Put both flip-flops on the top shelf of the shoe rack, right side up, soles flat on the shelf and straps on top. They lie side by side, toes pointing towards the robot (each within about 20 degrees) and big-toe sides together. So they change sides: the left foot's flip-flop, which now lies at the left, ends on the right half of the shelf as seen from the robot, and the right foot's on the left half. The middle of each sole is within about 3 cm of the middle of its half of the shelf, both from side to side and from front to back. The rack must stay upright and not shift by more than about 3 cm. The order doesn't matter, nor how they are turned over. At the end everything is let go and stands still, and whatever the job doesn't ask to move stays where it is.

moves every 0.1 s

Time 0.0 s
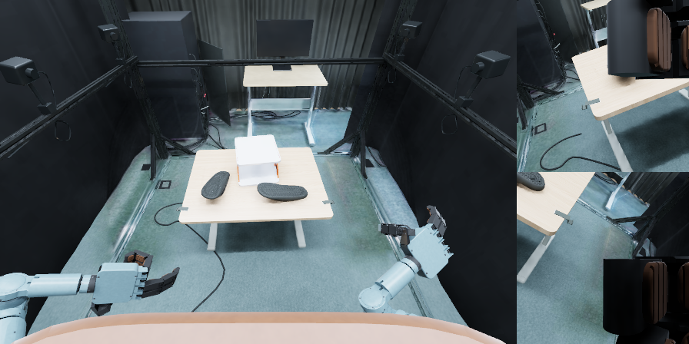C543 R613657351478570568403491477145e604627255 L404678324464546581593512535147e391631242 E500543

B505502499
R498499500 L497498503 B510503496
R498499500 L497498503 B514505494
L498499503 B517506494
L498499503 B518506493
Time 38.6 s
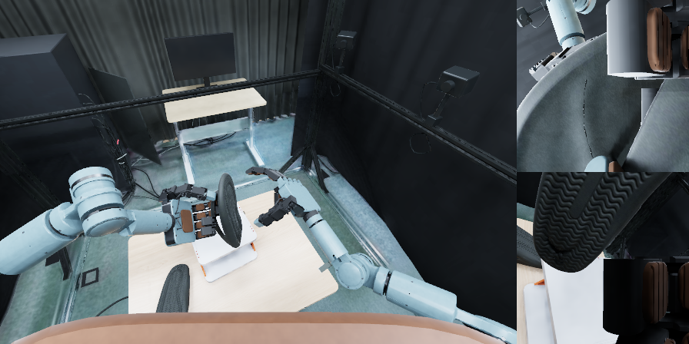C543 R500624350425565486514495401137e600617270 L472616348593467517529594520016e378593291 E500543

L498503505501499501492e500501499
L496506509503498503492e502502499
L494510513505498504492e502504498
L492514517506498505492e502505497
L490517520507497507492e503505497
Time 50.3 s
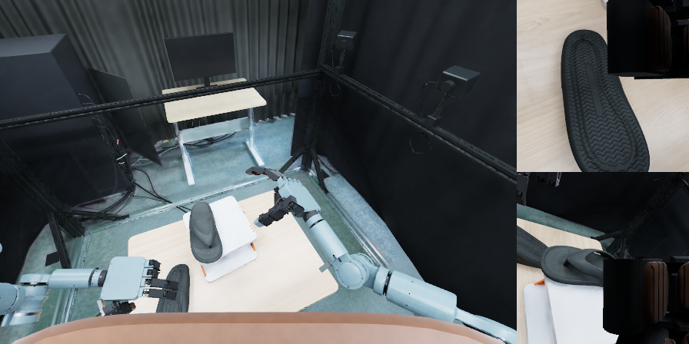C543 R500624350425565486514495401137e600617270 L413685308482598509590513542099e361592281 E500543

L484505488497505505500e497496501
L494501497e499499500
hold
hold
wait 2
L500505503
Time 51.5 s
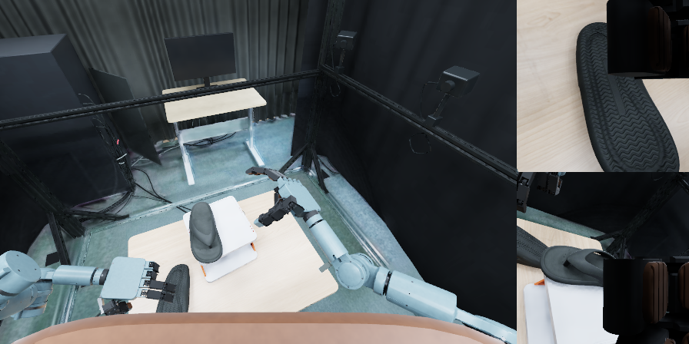C543 R500624350426565486514496401137e600618270 L409692311480598507591516539106e371606278 E500543

L501513506501501500505
L499514507
L499513507500500500505
R500497499 L500513507
R500495499 L500513508500501500505
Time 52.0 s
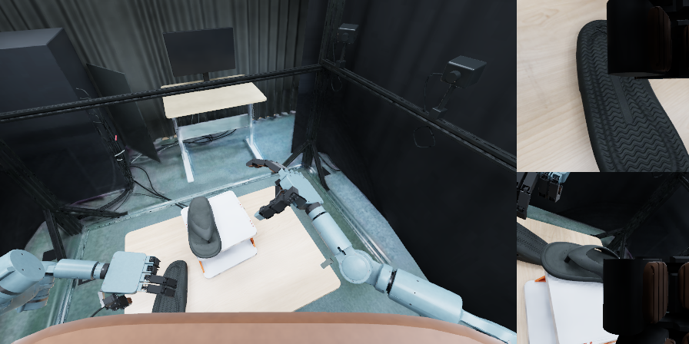C542 R498615351426566486515495401137e599616270 L407687313479598507590516540112e371603278 E500543

R500493499 L499513508
R500492499 L499513508
R500492499e496519498 L500513507
R501491499 L500513507501500500506
R500491499 L500513507501500501506
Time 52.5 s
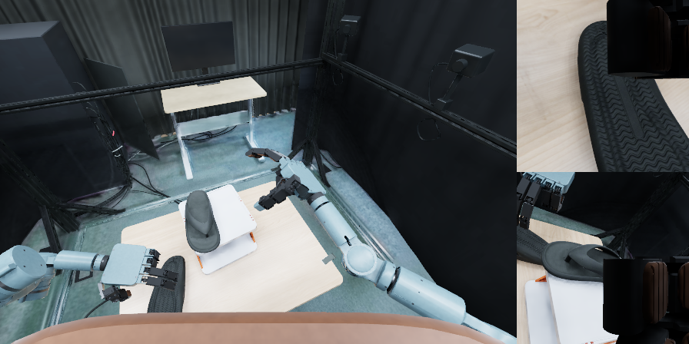C543 R499610346426566487512495401137e596621262 L407687314480598508591516537117e370605278 E500543

R500491499 L500508504
R500491499 L500507504
R500492499 L500508505
R500494499 L500509505
R500495500 L500508504500500500506
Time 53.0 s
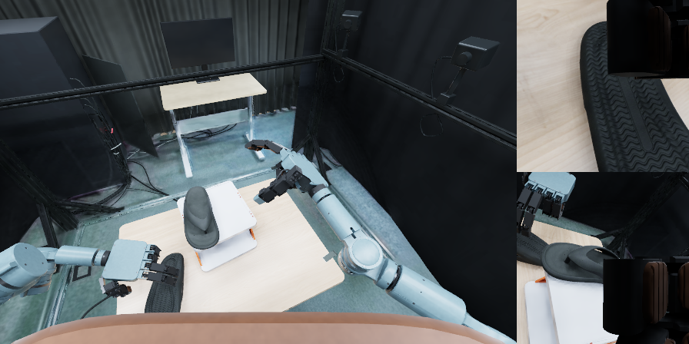C543 R501608350426565486514495401137e597627268 L410691320479597508591517539121e374610282 E500543

R500495499 L499507504500500500506
R500495499 L499507504
R500495500 L500506503
R500495500 L500506503
R500495500e495509501 L500505503
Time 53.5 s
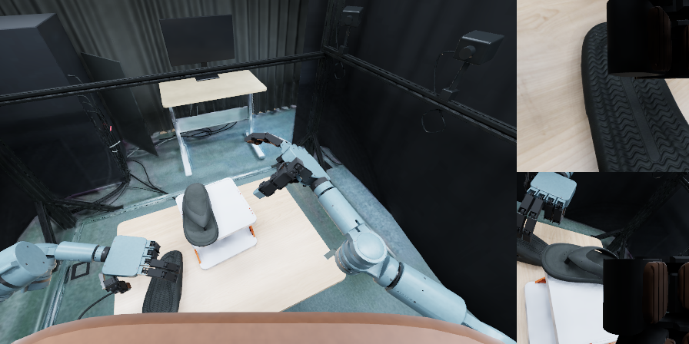C543 R499598350426566488512495401137e593621266 L407684323479597509591516537124e371604284 E500543

R500497499 L500505503
R500497500 L500504502
R500498500 L500505502
R500496500 L500504501
R500497499 L499503501
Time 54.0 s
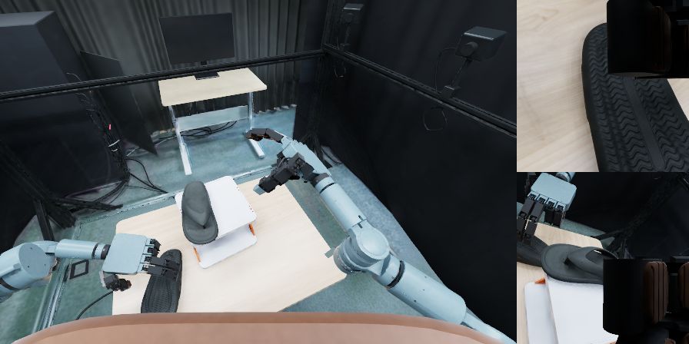C543 R501593350426565486514495401137e595620269 L409681323479597509591516539124e374602283 E500543

R500498500 L499503501500501499506
L500503501500501500506
Re500499499 L500504501
R500498500e501496498 L500502502
R500497500e501495498 L500502501
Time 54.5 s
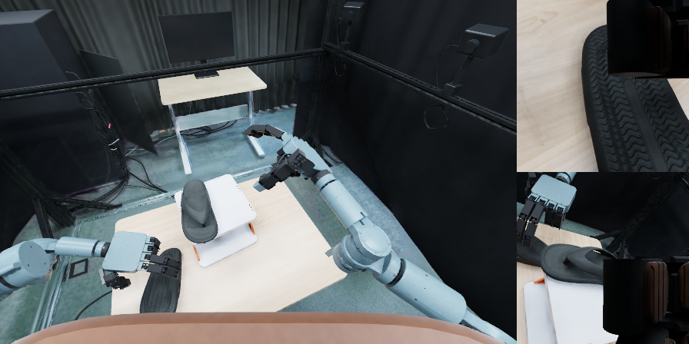C542 R501588352426565486514495401137e595616271 L410677325479597509591516539129e374599284 E500543

R500498500e501496498 L500503501e497495503
L500504498
L500502500
L499502500
L499503500
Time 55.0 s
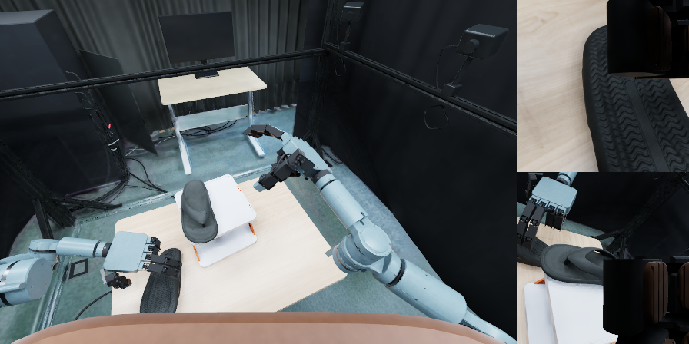C542 R501588351426565486515495401137e595616272 L410679326479597509591516539129e373599285 E500543

L500503500
L500503501
hold
Le499496503
Le499496503
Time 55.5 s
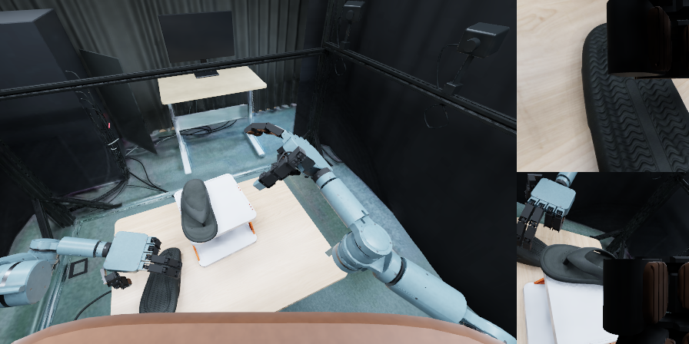C543 R497590351425565487514495401137e591618271 L406681326479597509591516538129e369601286 E500543

hold
hold
hold
hold
hold
